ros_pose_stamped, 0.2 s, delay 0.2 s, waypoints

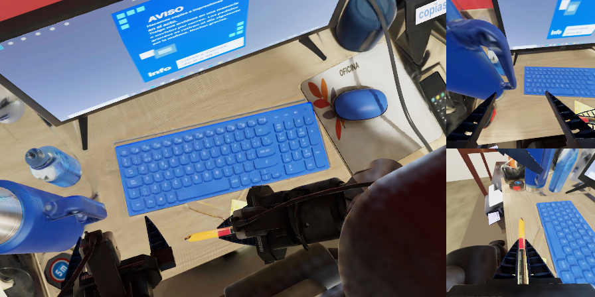R 172 64 40, 20 76 -62, 96 -26 -1, 12. L 241 221 128, 80 -11 -59, -15 -99 -1, 101. Camera 154 78 887, 17 -9 -98, -45 -90 0
right_pose: {position: {x: 0.1720, y: 0.0641, z: 0.0399}, orientation: {x: -0.716, y: -0.544, z: -0.347, w: 0.268}}
right_gripper: {position: 0.0122}
left_pose: {position: {x: 0.2413, y: 0.2211, z: 0.1278}, orientation: {x: 0.889, y: -0.069, z: 0.451, w: 0.029}}
left_gripper: {position: 0.1010}

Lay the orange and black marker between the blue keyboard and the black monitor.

right_pose: {position: {x: 0.2659, y: 0.0732, z: 0.0399}, orientation: {x: -0.743, y: -0.500, z: -0.381, w: 0.230}}
right_gripper: {position: 0.0000}
